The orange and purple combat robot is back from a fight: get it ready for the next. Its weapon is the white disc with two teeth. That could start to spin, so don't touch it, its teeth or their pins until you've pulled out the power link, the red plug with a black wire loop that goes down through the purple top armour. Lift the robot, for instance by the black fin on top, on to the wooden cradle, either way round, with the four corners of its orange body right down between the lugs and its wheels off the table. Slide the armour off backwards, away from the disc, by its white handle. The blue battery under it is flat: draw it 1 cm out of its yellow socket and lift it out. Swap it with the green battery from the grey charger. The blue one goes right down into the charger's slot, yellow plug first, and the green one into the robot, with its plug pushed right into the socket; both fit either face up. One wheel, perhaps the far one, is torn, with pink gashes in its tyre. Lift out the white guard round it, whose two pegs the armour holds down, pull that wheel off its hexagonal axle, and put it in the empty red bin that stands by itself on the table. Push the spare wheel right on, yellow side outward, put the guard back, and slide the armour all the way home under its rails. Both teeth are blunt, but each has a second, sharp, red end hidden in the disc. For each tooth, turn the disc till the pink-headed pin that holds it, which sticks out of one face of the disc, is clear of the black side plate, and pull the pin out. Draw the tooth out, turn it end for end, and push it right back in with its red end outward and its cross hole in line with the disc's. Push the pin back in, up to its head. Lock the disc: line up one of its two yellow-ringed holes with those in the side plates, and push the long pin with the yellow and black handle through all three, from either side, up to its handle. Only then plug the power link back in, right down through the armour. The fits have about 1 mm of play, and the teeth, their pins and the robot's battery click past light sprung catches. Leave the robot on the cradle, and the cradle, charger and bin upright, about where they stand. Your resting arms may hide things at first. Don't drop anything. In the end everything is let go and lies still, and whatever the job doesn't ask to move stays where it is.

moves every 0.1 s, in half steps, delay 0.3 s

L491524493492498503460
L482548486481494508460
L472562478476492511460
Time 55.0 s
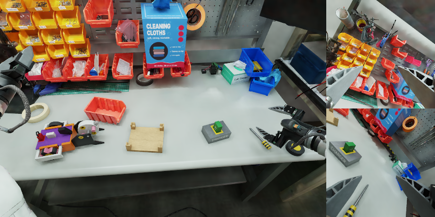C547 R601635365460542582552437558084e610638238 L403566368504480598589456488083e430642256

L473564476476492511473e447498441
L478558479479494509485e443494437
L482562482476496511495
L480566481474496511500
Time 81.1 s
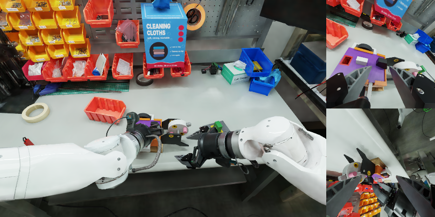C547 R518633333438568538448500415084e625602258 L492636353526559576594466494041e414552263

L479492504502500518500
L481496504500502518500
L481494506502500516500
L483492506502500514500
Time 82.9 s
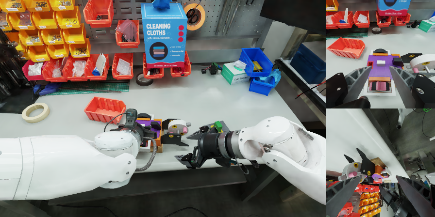C547 R518633333438568538448500415084e625602258 L481633353505564576600500494041e422542262

L501532524500498500495
L500534520
L500526518
L500522520
L500520518
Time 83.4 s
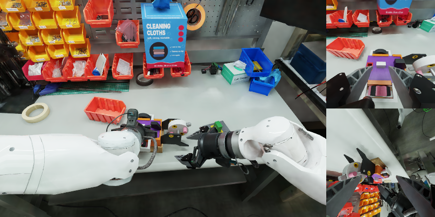C547 R518633333438568538448500415084e625602258 L481637357504564577600500494037e424544265

L500516514
L501512510
L501510508
L501510510
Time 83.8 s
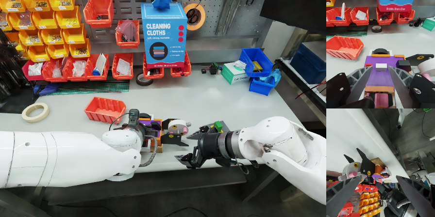C547 R518633333438568538448500415084e625602258 L481641360504564577600500494037e425545268

L501512510
L501512510
L501508506500500500463
L502504502500500500463
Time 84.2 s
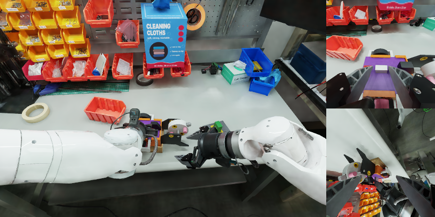C547 R518633333438568538448500415084e625602258 L481642362504564577600500494037e426546270

L500502498500500500473
L500502498500500500473
L500502500498500500473
hold
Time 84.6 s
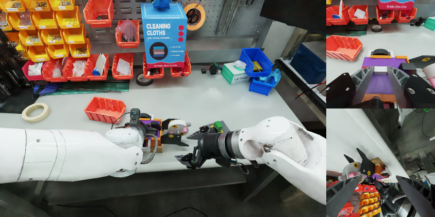C547 R518633333438568538448500415084e625602258 L481643363504564577600500495028e427547271

hold
hold
hold
L478502501
L455502503
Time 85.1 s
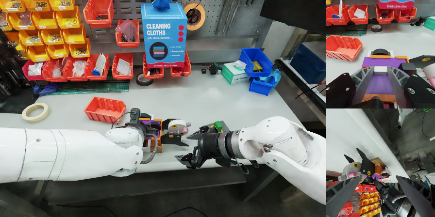C547 R518633333438568538448500415084e625602258 L481643363504564577600500494028e426547270

L431502504
L425502503
L425502501
L427502501
L431502502
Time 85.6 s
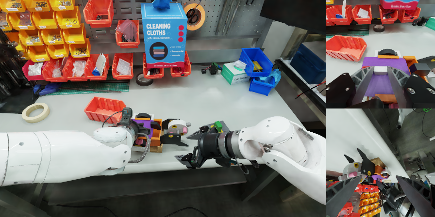C547 R518633333438568538448500415084e625602258 L471643364505564576600500494028e420548266

L429502501
L427502501e458518463
L427500501e460520461
L429488503
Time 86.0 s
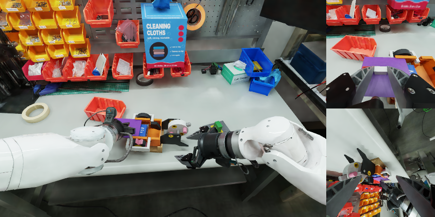C547 R518633333438568538448500415084e625602258 L458643365505564576600500493028e413549259

L427476503
L441470507
L437478504
L431484504
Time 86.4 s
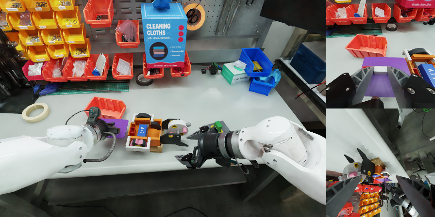C547 R518633333438568538448500415084e625602258 L444642365504565576600500494028e406551252

L423484505
L425492503
L425500503
L425506503
